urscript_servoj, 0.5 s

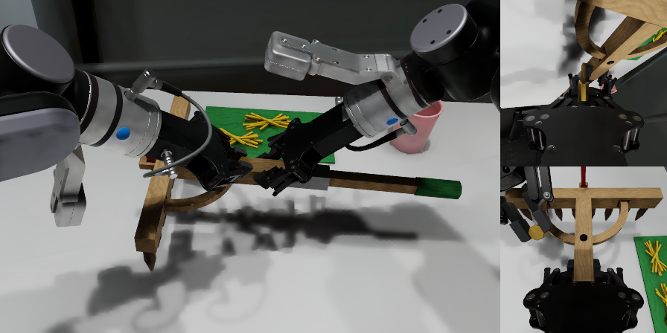R joints 70 24 -78 -53 36 15 58, 553 -22 109, 7 70 -71, 99 -10 -1, 24. L joints -87 42 105 -92 116 -21 20, 511 13 162, 33 -69 -64, 94 31 16, 12. Camera 89 35 577, 71 -6 -71, -3 -100 5
servoj([1.2276, 0.4178, -1.3618, -0.9269, 0.6321, 0.2680, 1.0133]) # right
rq_move(163) # right
servoj([-1.5187, 0.7329, 1.8248, -1.6033, 2.0214, -0.3588, 0.3404]) # left
rq_move(208) # left

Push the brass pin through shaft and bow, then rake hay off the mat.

servoj([1.2277, 0.4193, -1.3618, -0.9289, 0.6324, 0.2686, 1.0147]) # right
rq_move(255) # right
servoj([-1.3197, 0.7893, 1.7510, -1.4608, 1.9437, 0.0688, 0.3972]) # left
rq_move(255) # left
